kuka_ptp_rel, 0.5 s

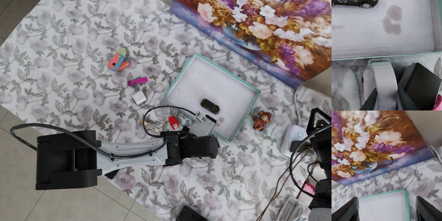R joints -20 88 66 -11 -39 24, 443 -278 250, 83 37 -42, 1 -76 -65, 58. L joints -52 98 50 -10 -12 -49, 265 -61 48, 47 -29 -83, -9 -96 28, 19. Camera 161 21 769, 16 11 -98, 53 -85 -1

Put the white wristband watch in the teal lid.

R: GRIP(57.7)
L: PTP_REL {A1 0.99, A2 -3.87, A3 7.98, A4 -12.09, A5 0.37, A6 0.93}
L: GRIP(0.4)
